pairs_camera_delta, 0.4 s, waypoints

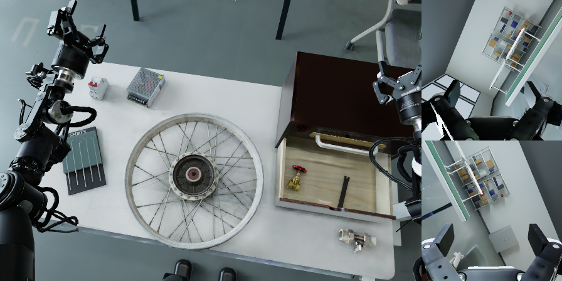R 430 -203 671, -7 -96 28, 43 -29 -86, 87. L -306 -319 746, 22 -95 21, 47 29 83, 87. Camera 950, 0 -37 -93

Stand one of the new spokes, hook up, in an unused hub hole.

L: position x=-4 y=+30 z=+17 rotation rx=-3.5 ry=-10.7 rz=+0.6 grip=-53
